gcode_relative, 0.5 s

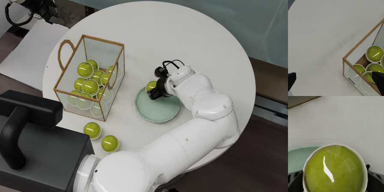R 540 -143 41, 31 50 -81, 85 -52 1, 64. L 582 239 307, 42 -42 -81, -71 -70 0, 87. Camera -200 -302 1165, 52 14 -84, 27 -96 1

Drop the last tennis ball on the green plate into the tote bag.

T1 G91 G1 X-0.5 Y-0.4 Z42.4 A0.0 B0.1 C0.0 S23.3
T2 G91 G1 X0.0 Y0.0 Z0.0 A0.0 B0.0 C0.0 S88.1
